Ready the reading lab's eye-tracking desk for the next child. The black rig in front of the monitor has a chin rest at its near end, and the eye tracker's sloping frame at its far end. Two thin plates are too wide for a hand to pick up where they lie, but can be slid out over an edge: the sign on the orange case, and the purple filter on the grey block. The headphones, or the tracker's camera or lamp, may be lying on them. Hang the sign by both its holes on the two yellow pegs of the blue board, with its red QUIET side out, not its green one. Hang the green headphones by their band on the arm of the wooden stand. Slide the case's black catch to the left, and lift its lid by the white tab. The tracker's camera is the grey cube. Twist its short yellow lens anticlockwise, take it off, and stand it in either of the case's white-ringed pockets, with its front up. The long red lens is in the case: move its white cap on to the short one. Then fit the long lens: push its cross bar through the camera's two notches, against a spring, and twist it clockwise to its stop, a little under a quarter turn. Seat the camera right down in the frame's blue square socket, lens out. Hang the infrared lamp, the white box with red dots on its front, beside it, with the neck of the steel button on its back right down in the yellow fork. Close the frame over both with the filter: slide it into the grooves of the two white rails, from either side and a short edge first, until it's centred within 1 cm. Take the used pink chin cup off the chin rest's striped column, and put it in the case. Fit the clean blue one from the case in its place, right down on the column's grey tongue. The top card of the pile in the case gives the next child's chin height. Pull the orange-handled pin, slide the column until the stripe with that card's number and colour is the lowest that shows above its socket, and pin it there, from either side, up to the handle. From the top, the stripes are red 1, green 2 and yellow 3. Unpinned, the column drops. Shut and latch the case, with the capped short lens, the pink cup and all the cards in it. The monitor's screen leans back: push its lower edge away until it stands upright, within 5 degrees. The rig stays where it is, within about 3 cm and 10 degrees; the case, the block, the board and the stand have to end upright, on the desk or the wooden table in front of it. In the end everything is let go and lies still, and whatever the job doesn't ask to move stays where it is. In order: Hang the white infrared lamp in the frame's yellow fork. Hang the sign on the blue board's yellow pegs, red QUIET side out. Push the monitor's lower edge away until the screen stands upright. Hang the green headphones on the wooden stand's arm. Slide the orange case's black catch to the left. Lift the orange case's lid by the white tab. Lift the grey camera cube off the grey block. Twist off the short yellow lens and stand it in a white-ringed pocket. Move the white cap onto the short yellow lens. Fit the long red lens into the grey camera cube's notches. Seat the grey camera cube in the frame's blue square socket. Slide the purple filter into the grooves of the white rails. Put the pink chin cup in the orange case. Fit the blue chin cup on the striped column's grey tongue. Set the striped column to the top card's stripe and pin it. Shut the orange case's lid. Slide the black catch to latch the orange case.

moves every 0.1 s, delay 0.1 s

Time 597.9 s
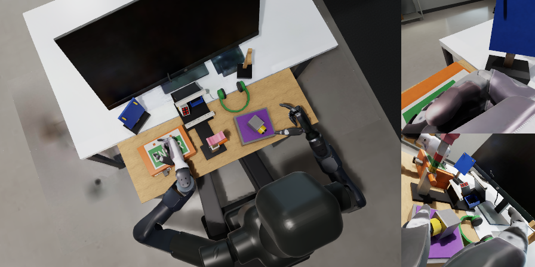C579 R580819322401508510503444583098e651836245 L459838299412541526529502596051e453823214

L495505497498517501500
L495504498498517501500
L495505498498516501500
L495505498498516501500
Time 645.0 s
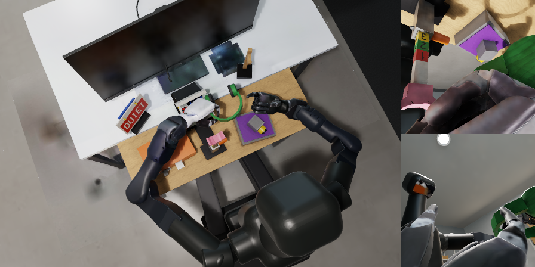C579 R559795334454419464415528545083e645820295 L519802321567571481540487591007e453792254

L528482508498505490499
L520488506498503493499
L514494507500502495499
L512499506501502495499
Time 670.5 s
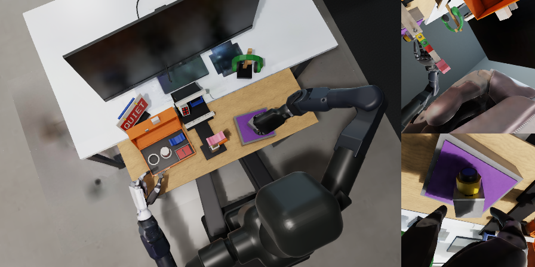C579 R566836322471592528431501427060e636751320 L459810267559491580427451548042e482837168

R499498502
hold
hold
hold
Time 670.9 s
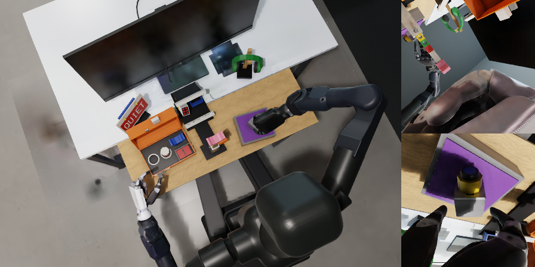C579 R566835322471591529431502427060e635750321 L459810267559491580427451548042e482837168

hold
R498509501498500498500
R496515502497500496500
R495517501497500496500
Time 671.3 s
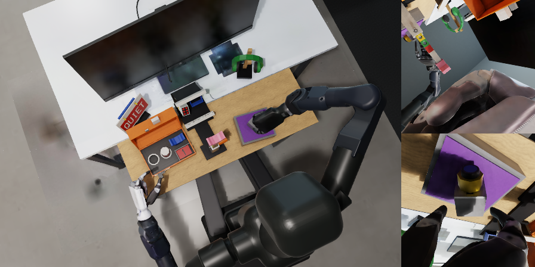C579 R565836323472592529431502428060e633750321 L459810267559491580427451548042e482837168

R498511498498499497500e480497506
R499509499498499498500e479494505
R496507502499499498500
R494506503
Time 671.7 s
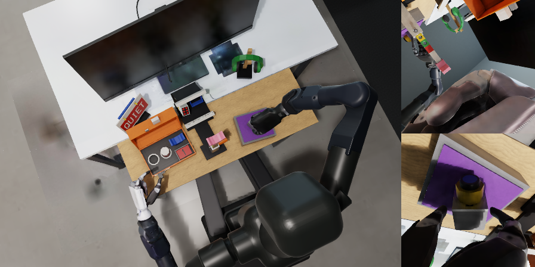C579 R565841323476594525431502428060e627751323 L459810267559491580427451548042e482837168

R496508501499499498500
R498508500e484500504
R498509500498500498500e484500503
R498507500
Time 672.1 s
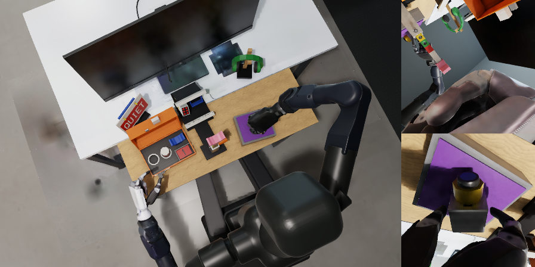C579 R564844324478595523431502428060e623751325 L459810267559491580427451548042e482837168

R498502501
R499501500
hold
hold
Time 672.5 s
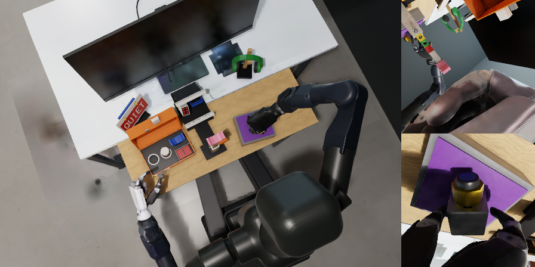C579 R563845324479595523431502427060e620751325 L459810267559491580427451548042e482837168

hold
R500500500500500500460
R500500500500500500460
R500500500500500500460
R500500500500500500460
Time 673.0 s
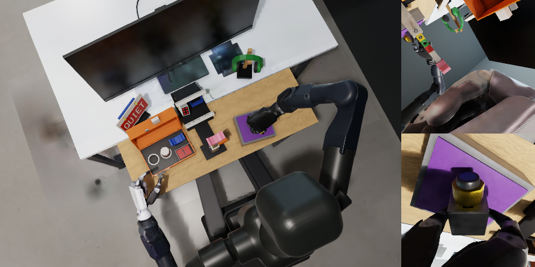C579 R563845324479595523431502427045e620751325 L459810267559491580427451548042e482837168

R500500500500500500460
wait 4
R500496499 L508493510501503505517
R500493500 L516486521501507510517
R500492501 L517483522501508510508
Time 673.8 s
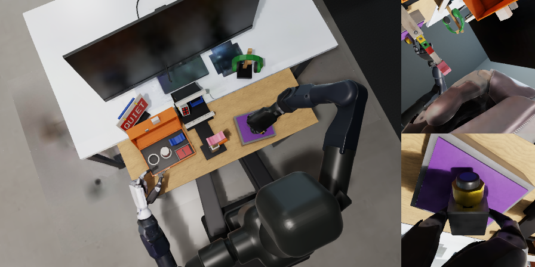C579 R563845324479595523431502427045e620751325 L460809269561494579430448549047e481837170

R498479501499501501490 L518481523501508511500
R496467500497503501490 L519481525501509512500e481500529
R495466502498503502490 L517482522501508510500e484500528
R490468504496506504490 L516480522502507510500
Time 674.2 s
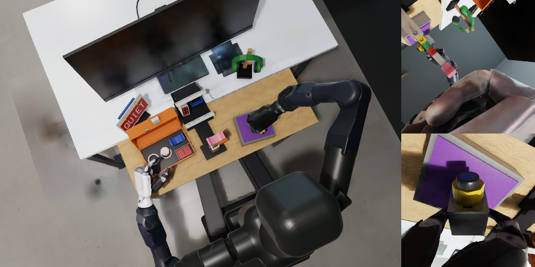C579 R562838323480596520430500429045e621746324 L468803278569503572445438556050e474837179

R486469503492510505490e500483495 L519480524501509512500
R487474504493509505490e498485496 L517482521501508511500
R487474504494509504490 L517481522502508511500
R485473503492510505490 L519481524501509512500
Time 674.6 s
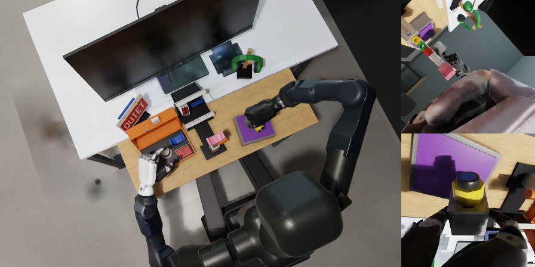C579 R557827324476596513422488439045e621741322 L474796286575513565460431560050e467835190

R487476502494508504490 L517482522501507511500
R486475503493509504490 L516481522501507511500
R484472503491510505490 L519480524501509512500
R485476503493508505490 L516482522501508510500
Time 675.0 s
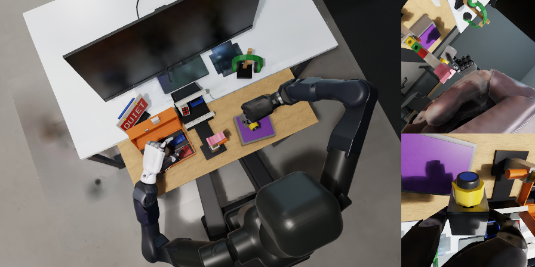C579 R551819323472596504415477452045e621738321 L482790295579525556478426564050e460831203

R484476503493509504490 L516480522502507511500
R480474501491510504490e494489497 L518481525501508512500
R481476500492507504490 L516481521501507510500
R478478498492506503490 L516480521502507511500
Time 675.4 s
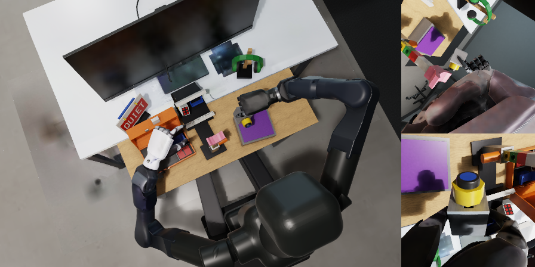C579 R544810325466594498411467469045e620735320 L488784304580536548495424565050e454824217

R473477498490508503490 L519480524501509513500
R475480498492506502490 L517481522501508511500
R473481496492505502490 L510485511502504506500
R469480495490506502490e487501502 L504494503502502502500
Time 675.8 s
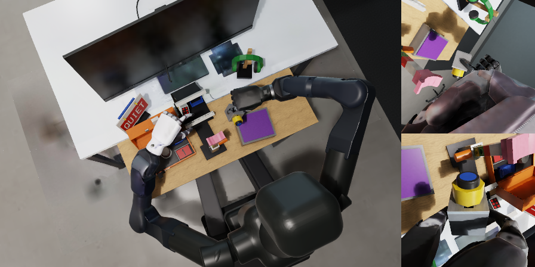C579 R535802325462592489409460485045e616733320 L494777311578547541512424564050e451815229

R467480494490505502490e487503503
R466481494489504503490
R466484495489505502490
R467485494490504501490
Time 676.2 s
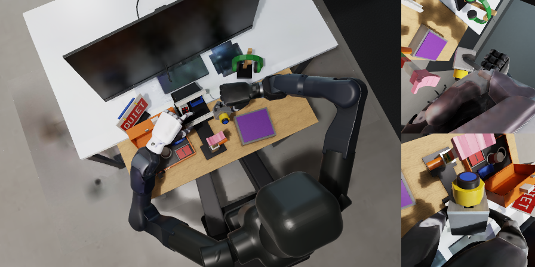C579 R523795324457588480410457501045e611733321 L494777312578547541513424564050e451814231

R476489494494501501490e493511505 Le496496497
R479489494495501502490e499515506 Le496496497
R482490498494503502490
R484493501495503501490 L499498500
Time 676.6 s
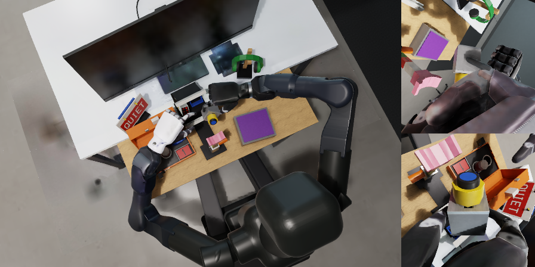C579 R513791322456585473410456509045e606736322 L495778312578548540514424564050e450814230

R485492498496502501490e497511504 L499498500
R487492497497501501490e501514505
R490493498496501502490
R493496501497502502490
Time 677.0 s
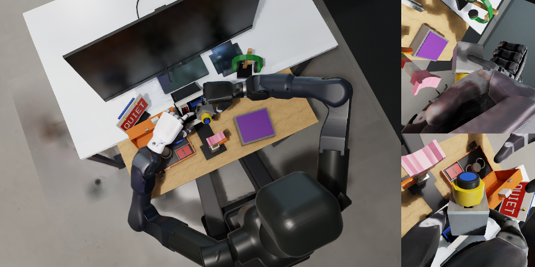C579 R508789322455584469411457513045e605739323 L495778312578548540514424564050e450813230

R493496500498502501490
R491494498497501501490e501511504
R491493497e501514504
R494495499
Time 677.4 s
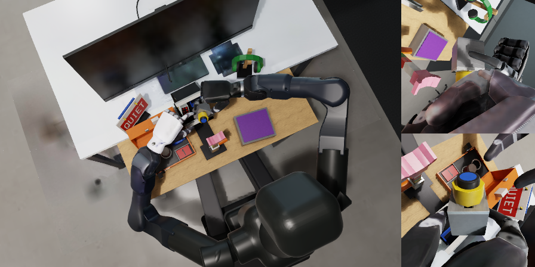C579 R505788322453582468412457517045e604742324 L495777312578548540514424564050e450813230

R498499500
R499498500
R499497499
R499496499
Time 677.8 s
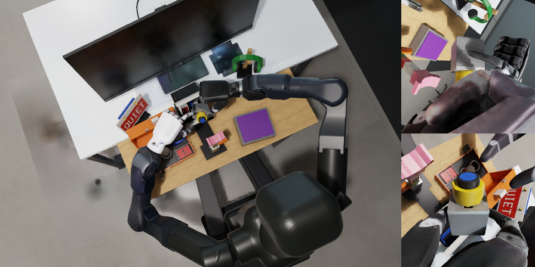C579 R505788322453582467412457518045e604744325 L495777312578548540513424564051e450813230

R499496500
R500497500
hold
hold
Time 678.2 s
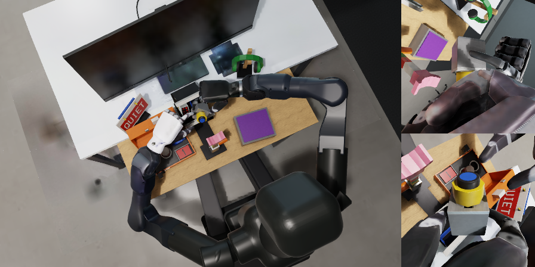C579 R504787322453582467412456518045e604744325 L495777312578548540513424564051e450814230

hold
L506504503
L511508506
L512509507499499499500
L509506505
L506506504
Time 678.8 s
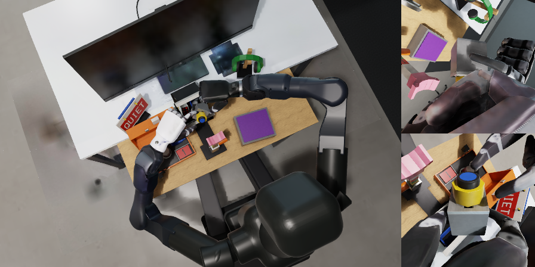C579 R504787322453582467412456518045e604744325 L497779314578548540513424564051e452815232

L506506504
L506507504
L506506504
L506506505
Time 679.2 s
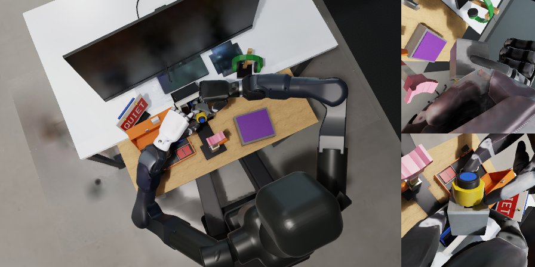C579 R504787322453582467412456518045e604744325 L500781315578547540513424563051e453816233

L506506505e500500500
L504505503e498499499
L501504502
L499501502
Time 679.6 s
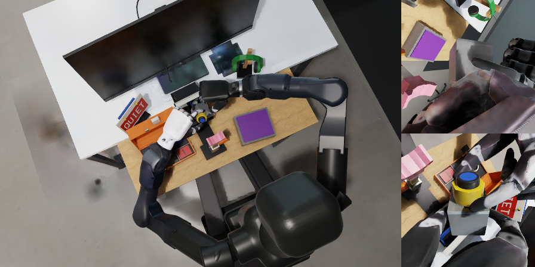C579 R504787322453582467412456518045e604744325 L503782316579547539513424564051e454817233

L499501502
L499501501
L498501501
hold
L500501501500499500460
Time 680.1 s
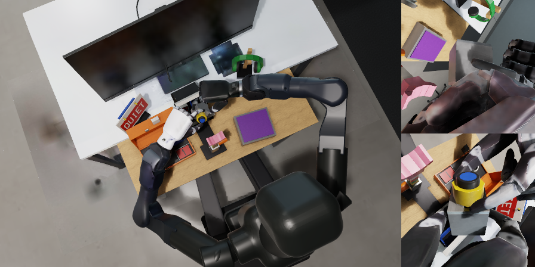C579 R504787322453582467412456518045e604744325 L502782316579547540513424564051e454817233

L500501501500499500460
L500500500500500500472
L500500500500500500474
L500500500500500500474
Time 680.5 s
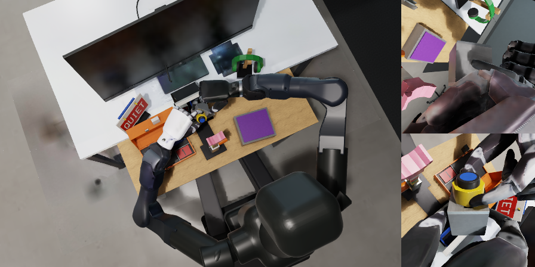C579 R504787322453582467412456518045e605744325 L502782316578547541512424564032e454817233

L500500500500500500474
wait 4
R500500499498505506490 L500500499501496494490
R500500499497510511490 L500501499502491488490
R503503499496511513490 L501504499502489486490
R505505499496511513490e516527505 L503506499502490485490
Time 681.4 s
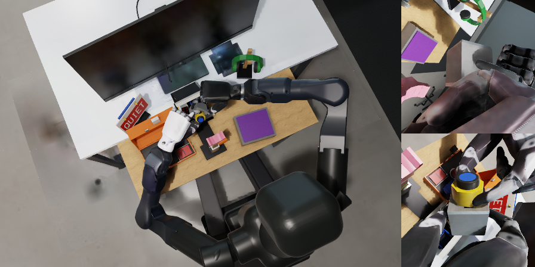C579 R503786322442576470419447525045e606747326 L501781316578539549500422562032e457821231

R504505500496511514490e514530505 L502505499502490485490
R503504499496511514490 L502505499501490485490
R503505499496512513490 L502505499501490485490
R503505499496511514490 L503504499502489485490
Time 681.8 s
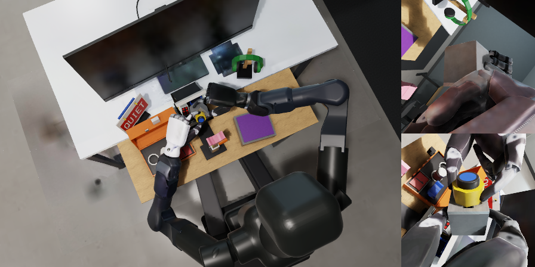C579 R504787322424562478436434539045e610756327 L502782316576521561475422558032e467832228

R502504499496511514490 L502505499502489485490
R501505499496512514490 L502505499501489484490
R500504499498507508490 L502504499500496492490
R500504499498502503490 L502502498499502500490e509504501
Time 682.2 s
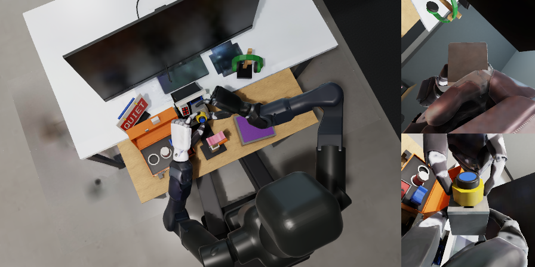C579 R504787322412546488455426550045e610766328 L503783316569506572454427550032e479840227

L501497496499503503490e505501503
R499498501 L500494495
R500498502 L499493494
R500499502e502507500 L500493494
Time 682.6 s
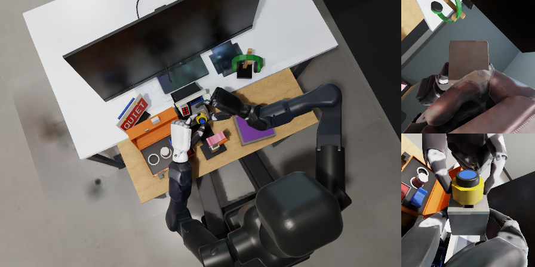C579 R504788321411545488456426551045e610769328 L503783314570508571456427552032e481841227

Re503507500 L500494494500501501490
R500502501 L501495495e509503504
R500502500 L500497497e510503504
R500502499 L499496499
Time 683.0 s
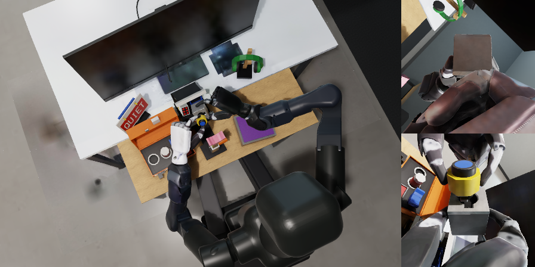C579 R504787322411543489457425551045e611770328 L502781313571510570457427553032e482841227

L501498499
L502499499
L502499499
L502499499
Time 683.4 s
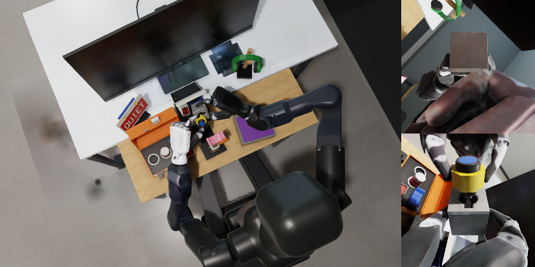C579 R504787322411544489457425551045e611771328 L502781312571509570456427553032e483841227

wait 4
R499504513499507504490 L494499488498500500490
R499508525498513508490 L488498476495499499490
R499513525496513509490 L478507475492498499490
R499514519496511507490e497539494 L472517480491497499490e496504477
